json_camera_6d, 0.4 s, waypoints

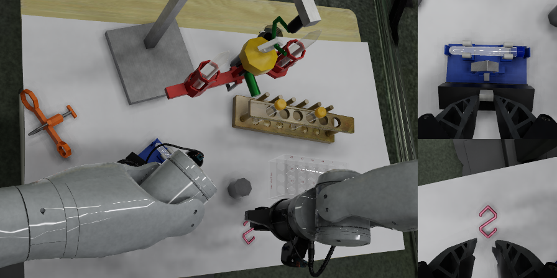R 102 157 966, -37 24 90, -93 -18 -33, 24. L -94 85 910, -17 5 98, 68 73 8, 16. Camera 924, 37 -24 -90
{"right": {"position": [0.102, 0.157, 0.966], "rotation": [-0.086, 0.954, -0.288, -0.927, -0.183, -0.329], "gripper": 0.024}, "left": {"position": [-0.094, 0.085, 0.910], "rotation": [0.717, -0.679, 0.156, 0.676, 0.733, 0.082], "gripper": 0.016}}

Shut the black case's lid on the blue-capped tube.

{"right": {"position": [0.102, 0.157, 0.966], "rotation": [-0.087, 0.953, -0.289, -0.927, -0.184, -0.327], "gripper": 0.024}, "left": {"position": [-0.093, 0.080, 0.920], "rotation": [0.655, -0.649, 0.386, 0.676, 0.732, 0.083], "gripper": 0.001}}
